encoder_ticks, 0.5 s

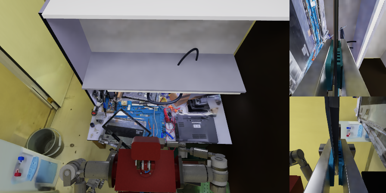R joints 122 -65 0 87 2 27 -60, 224 38 132, 2 100 0, 1 0 -100, 4. L joints -21 -97 107 -124 -144 34 78, 225 188 132, 94 -34 1, -1 0 100, 4. Camera -91 -9 1328, 51 3 -86, 3 -100 -1
3442,1307,2049,3041,2070,2356,1367,4,1813,942,3264,641,414,2440,2935,4

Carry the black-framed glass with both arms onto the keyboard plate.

3364,1290,2120,3056,2077,2292,1312,0,1740,970,3274,636,416,2370,2905,0
